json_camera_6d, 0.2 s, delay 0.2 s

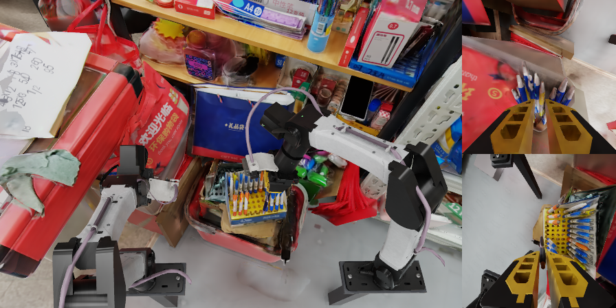R 102 84 908, -33 68 65, -19 -73 66, 8. L -247 92 985, -9 8 99, -10 99 -9, 13. Camera 959, 0 -49 -87
{"right": {"position": [0.102, 0.084, 0.908], "rotation": [-0.926, -0.095, -0.364, -0.186, -0.726, 0.662], "gripper": 0.008}, "left": {"position": [-0.247, 0.092, 0.985], "rotation": [0.990, 0.112, 0.083, -0.104, 0.990, -0.092], "gripper": 0.013}}

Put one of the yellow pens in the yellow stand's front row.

{"right": {"position": [0.094, 0.075, 0.922], "rotation": [-0.934, -0.076, -0.349, -0.173, -0.759, 0.627], "gripper": 0.000}, "left": {"position": [-0.239, 0.096, 0.993], "rotation": [0.990, 0.134, 0.035, -0.130, 0.986, -0.107], "gripper": 0.012}}
